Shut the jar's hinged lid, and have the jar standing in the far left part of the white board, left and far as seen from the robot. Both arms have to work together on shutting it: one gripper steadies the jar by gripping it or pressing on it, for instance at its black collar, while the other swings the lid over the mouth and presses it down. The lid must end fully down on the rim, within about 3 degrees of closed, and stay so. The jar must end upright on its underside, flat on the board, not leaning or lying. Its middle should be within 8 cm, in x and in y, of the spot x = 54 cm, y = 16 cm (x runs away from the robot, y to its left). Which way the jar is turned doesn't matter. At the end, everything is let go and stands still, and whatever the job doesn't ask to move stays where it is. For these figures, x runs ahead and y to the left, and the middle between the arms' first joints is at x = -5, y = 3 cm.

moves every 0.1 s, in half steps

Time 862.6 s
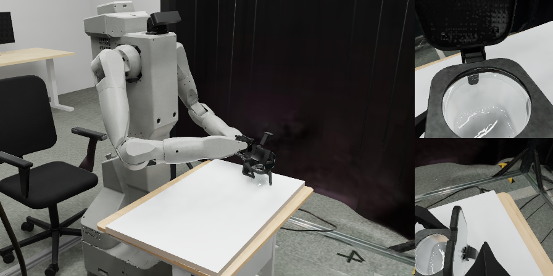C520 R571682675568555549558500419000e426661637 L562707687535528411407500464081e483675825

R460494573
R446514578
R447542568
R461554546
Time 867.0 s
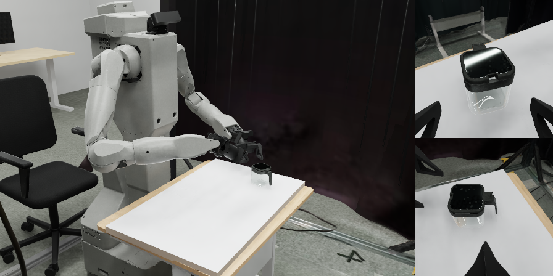C520 R543679667567555549559500419000e399658625 L555695708535528410407501464089e478665848

hold
hold
hold
hold
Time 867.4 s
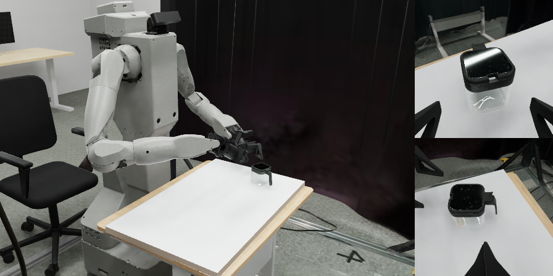C520 R543678667567555549559500419000e399658625 L555695708535528410407501464089e478665848

hold
hold
hold
hold
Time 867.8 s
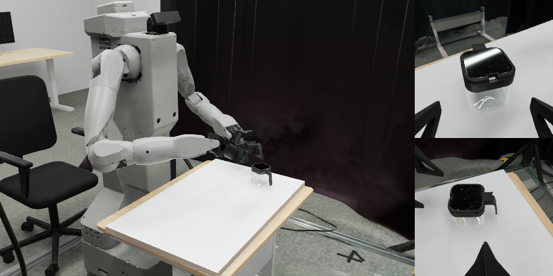C520 R543678667567555549559500419000e399658625 L555695708535528410407500464089e478665848

done
